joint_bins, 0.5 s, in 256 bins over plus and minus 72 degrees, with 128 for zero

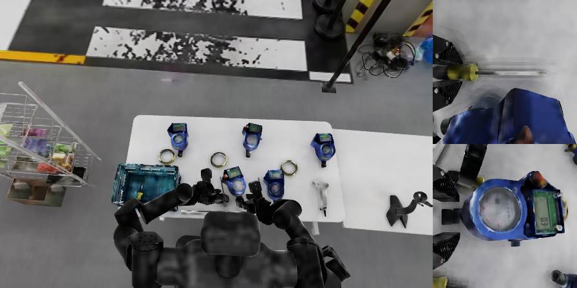R joints 8 -35 22 -126 -60 61 -30, 314 -111 70, 42 31 -85, 37 -92 -15, 43. L joints -32 34 -68 -93 122 25 47, 312 -15 21, 5 -45 -89, 14 -88 45, 20. Camera 18 45 1450, 40 -1 -92, 3 -100 2

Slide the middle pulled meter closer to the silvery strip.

123 131 135 139 137 122 134 114 128 128 128 128 128 128 128 0
